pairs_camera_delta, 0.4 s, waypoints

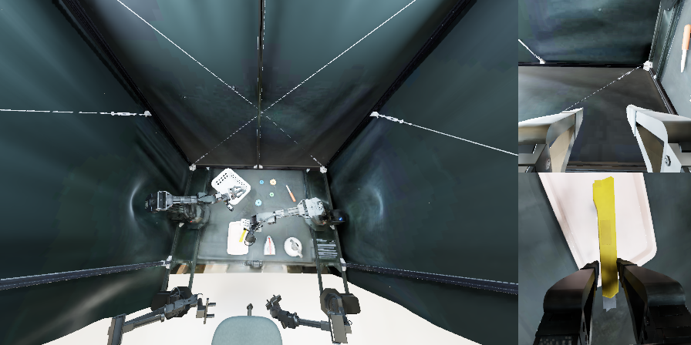R -94 401 1096, -44 57 69, -88 -41 -23, 16. L -97 113 1043, 95 -27 13, 0 45 89, 43. Camera 1259, 2 -45 -89

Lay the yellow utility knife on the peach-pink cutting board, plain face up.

R: position x=-24 y=+23 z=+14 rotation rx=-11.6 ry=+7.6 rz=-5.4 grip=-16 | L: position x=+2 y=+1 z=+3 rotation rx=+0.2 ry=-0.5 rz=+0.3 grip=+1
